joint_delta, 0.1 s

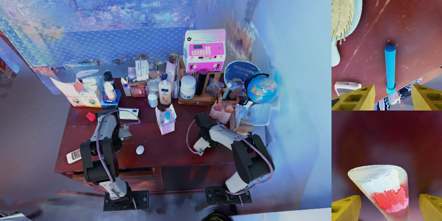R joints 19 93 46 -34 20 -116, 285 -202 13, 25 -28 -93, 73 69 -1, 61. L joints 7 98 65 -67 -16 58, 244 317 65, -21 26 -94, -80 -61 1, 39. Camera -97 50 974, 51 -2 -86, -5 -100 -1

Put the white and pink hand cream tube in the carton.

R499504496505493500460 L500500500500500500499
